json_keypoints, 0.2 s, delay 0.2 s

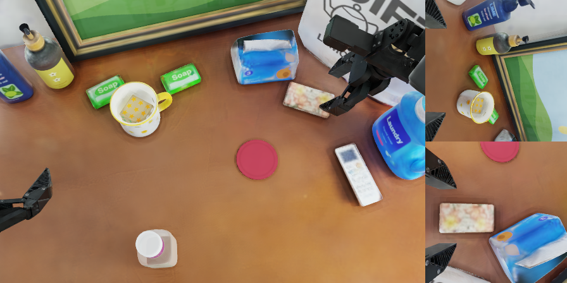R 528 -246 81, 13 32 -94, 93 -37 0, 78. L 367 323 211, 77 -23 -59, -27 -96 2, 108. Camera 158 19 878, 32 -2 -95, -6 -100 0
{"right": {"points": [512.8, -284.4, 193.8, 482.4, -228.2, 80.9, 573.6, -264.4, 81.1]}, "left": {"points": [274.1, 350.4, 282.2, 349.5, 261.1, 212.6, 384.5, 384.2, 210.3]}}

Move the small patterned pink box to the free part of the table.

{"right": {"points": [514.6, -279.7, 186.3, 484.2, -223.3, 73.5, 575.7, -259.3, 73.7]}}
